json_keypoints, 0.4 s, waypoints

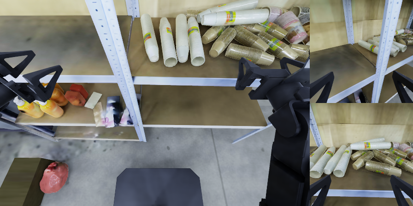R 471 -242 162, 100 0 -9, 0 -100 1, 99. L 471 300 162, 87 -49 -8, -50 -87 0, 99. Base. Camera 217 23 406, 49 0 -87, 0 -100 0
{"right": {"points": [351.7, -241.5, 172.7, 471.5, -182.3, 161.9, 471.1, -301.6, 162.7]}, "left": {"points": [367.5, 359.6, 171.5, 441.7, 248.4, 161.5, 500.9, 352.1, 162.0]}, "base": [0.0, 0.0, 0.000]}

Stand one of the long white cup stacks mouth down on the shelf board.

{"right": {"points": [351.9, -241.3, 172.7, 471.7, -182.1, 162.0, 471.3, -301.4, 162.8]}, "left": {"points": [367.4, 359.5, 171.3, 441.6, 248.1, 161.3, 501.1, 352.3, 161.7]}, "base": [18.7, 6.5, -0.002]}
